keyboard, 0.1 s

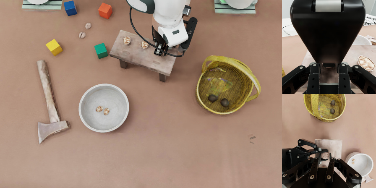R 75 808 444, 0 100 0, -35 0 -94, 35. L 76 825 446, -33 28 -90, -94 0 34, 32. Camera 1033, -1 95 31, 100 1 0

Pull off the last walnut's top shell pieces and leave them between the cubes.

R> r5 x34 L> x32
